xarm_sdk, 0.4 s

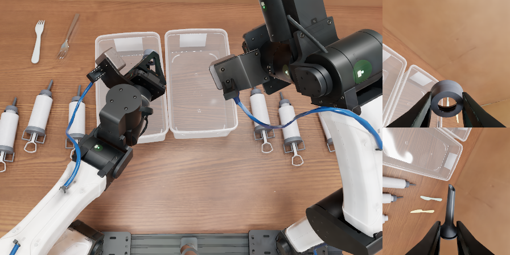R 331 -102 397, 59 13 -80, 69 44 58, 19. L 375 95 286, 96 -22 -20, 2 -62 79, 32. Camera 22 35 892, 32 -4 -95, -1 -100 4
right.set_servo_cartesian([331.0, -102.2, 396.7, 144.3, 9.7, 115.6])
right.set_gripper_position(169)
left.set_servo_cartesian([375.3, 94.6, 286.1, 103.9, -35.8, 69.1])
left.set_gripper_position(288)

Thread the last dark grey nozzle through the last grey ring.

right.set_servo_cartesian([285.8, -71.2, 465.0, 134.2, 20.4, 132.4])
right.set_gripper_position(103)
left.set_servo_cartesian([333.3, 74.4, 326.8, 82.5, -47.2, 73.6])
left.set_gripper_position(222)
